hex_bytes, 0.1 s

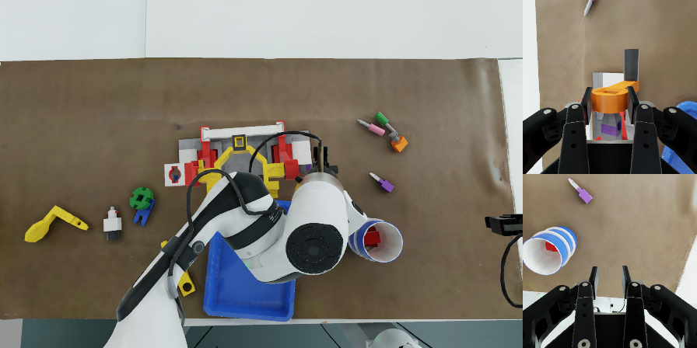R 456 550 -27, 0 100 -1, 100 0 10, 32. L 139 659 94, 22 88 42, 7 42 -91, 40. Camera 858, 0 99 12, 100 0 0

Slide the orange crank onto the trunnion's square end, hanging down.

800800800800800800A0D7FD7FE7FB800800800FE9
